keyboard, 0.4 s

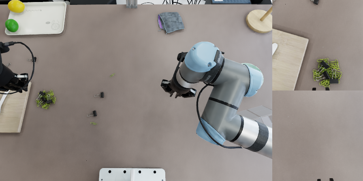R 162 687 230, 0 100 0, 94 0 -34, 18. L -440 642 237, 0 100 0, 97 0 26, 18. Camera 785, 1 94 34, 100 -1 0

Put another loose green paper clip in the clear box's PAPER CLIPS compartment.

R> a102 f6 w42 e11 x1 L> x1
